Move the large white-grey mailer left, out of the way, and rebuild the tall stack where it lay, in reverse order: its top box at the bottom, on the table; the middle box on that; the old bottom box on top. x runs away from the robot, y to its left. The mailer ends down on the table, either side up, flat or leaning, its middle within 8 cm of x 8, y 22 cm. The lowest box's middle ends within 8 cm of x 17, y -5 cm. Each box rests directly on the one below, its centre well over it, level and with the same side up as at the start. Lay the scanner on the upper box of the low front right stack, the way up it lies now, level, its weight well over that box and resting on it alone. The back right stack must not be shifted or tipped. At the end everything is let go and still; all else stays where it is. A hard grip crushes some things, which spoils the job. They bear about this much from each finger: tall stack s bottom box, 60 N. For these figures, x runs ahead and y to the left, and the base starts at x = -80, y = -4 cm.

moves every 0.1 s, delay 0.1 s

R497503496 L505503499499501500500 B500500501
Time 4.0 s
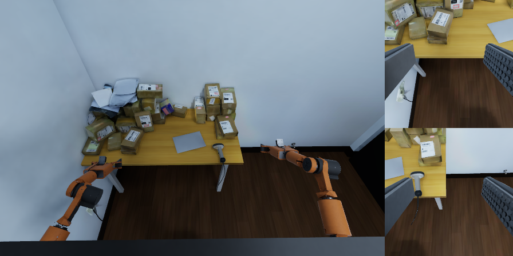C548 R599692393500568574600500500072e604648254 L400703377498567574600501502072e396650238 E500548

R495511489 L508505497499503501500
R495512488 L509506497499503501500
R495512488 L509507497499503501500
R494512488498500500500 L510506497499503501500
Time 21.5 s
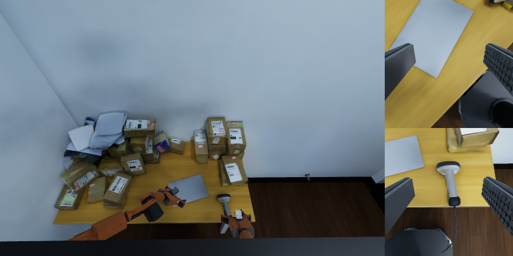C549 R550743326499576565600500501072e571644205 L484754349535586536571500430072e411647265 E500548

B519498500
B519498500
B519498501
B519498500
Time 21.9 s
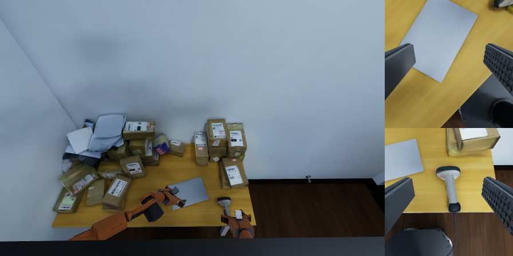C548 R551743329499576565600500502072e573645208 L485755351535586536572500431072e413648266 E500548

B519498500
B519498500
B520498501
B520498501
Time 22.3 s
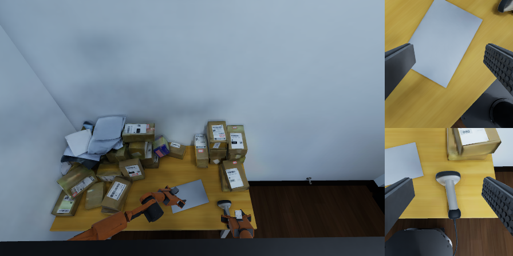C549 R547743325499576565600500501072e567645204 L481754348535586536571500430072e408648264 E500548

B520498500
B519498500
B519498500
B514498500
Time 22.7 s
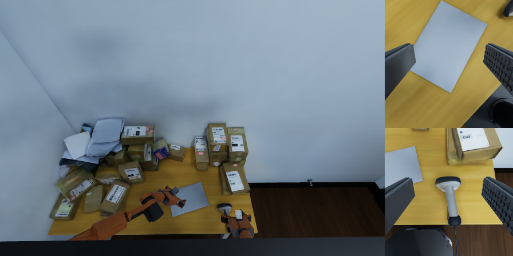C548 R552741326499576565600500502072e573642205 L485752348535586536572500431072e413646263 E500548

B509498500
B505498500
hold
hold
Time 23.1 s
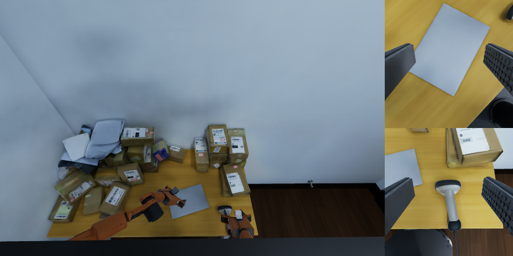C548 R544742331500576565600500501072e565644210 L478754354536586536571500430072e405647270 E500548

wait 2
R500506501498500500500 L500504501
R500511502496499500500 L501509503500501501500
R500512503496498500500 L501510503
R501513503496498500500 L502509504500501500500
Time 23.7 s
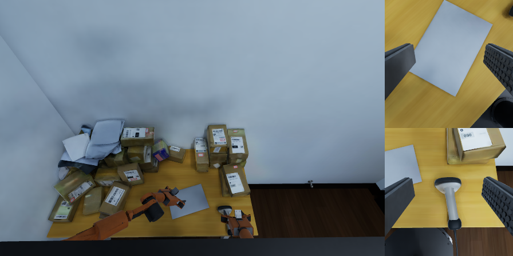C548 R544745331499577563600500501072e566645212 L478756354535587535571500429072e406647271 E500548

R502513504496499500500 L501510504499502500500e505494515
R501513504496499500500 L501510505
R501513503496498500500 L502509504
R501513503496498499500 L502509504500501500500
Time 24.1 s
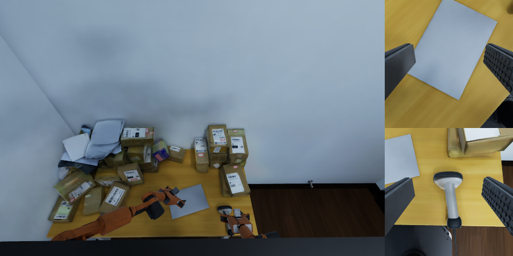C548 R545751332498581558600500503072e568647218 L478761356535587534569500428072e409644277 E500548

R501511503497499499500 L501508503
R501511503497499500500 L502507504500501500500
R501513503496498500500e509504516 L502510504
R501513504496498500500 L502510505500501500500
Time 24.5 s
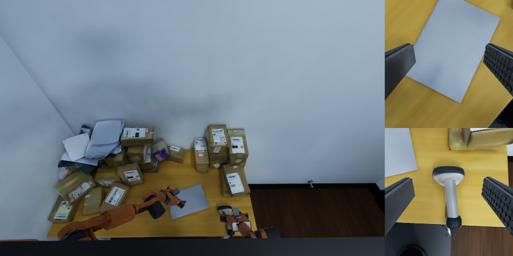C548 R545757333497585553600500506072e570649224 L478766357535587533568500427072e415641282 E500548

R502513504496498500500 L502509505
R501513503496498500500 L503508505500501500500
R501514503496499499500e501512511 L501511504e515496518
R501513503497499499500e500511510 L501511503500501501500e513496516
